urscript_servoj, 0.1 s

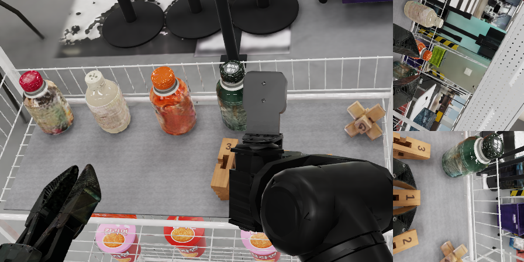R joints -23 -16 26 -90 -63 53 -51, 584 -136 51, 64 -2 -77, -4 -100 -1, 24. L joints 27 14 -19 -121 30 -2 9, 461 100 199, 97 -23 -1, -20 -87 45, 29. Camera 151 -202 733, 56 24 -79, 14 -97 -19
servoj([-0.4074, -0.2861, 0.4612, -1.5672, -1.1057, 0.9294, -0.8981]) # right
rq_move(190) # right
servoj([0.4650, 0.2367, -0.3246, -2.1095, 0.5158, -0.0428, 0.1612]) # left
rq_move(177) # left

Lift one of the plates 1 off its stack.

servoj([-0.4083, -0.2789, 0.4577, -1.5681, -1.0942, 0.9365, -0.9014]) # right
rq_move(255) # right
servoj([0.4192, 0.2508, -0.4003, -2.0156, 0.6250, -0.1382, 0.1545]) # left
rq_move(179) # left
